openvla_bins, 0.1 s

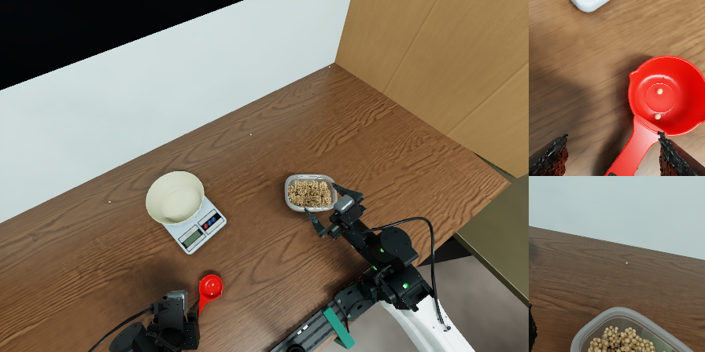R 145 59 613, -62 -67 41, 76 -65 9, 92. L -193 326 606, 3 -23 97, 100 -6 -5, 43. Camera 771, 1 -45 -89

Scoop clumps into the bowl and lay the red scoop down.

128 128 128 128 128 128 255 126 133 128 140 133 136 120
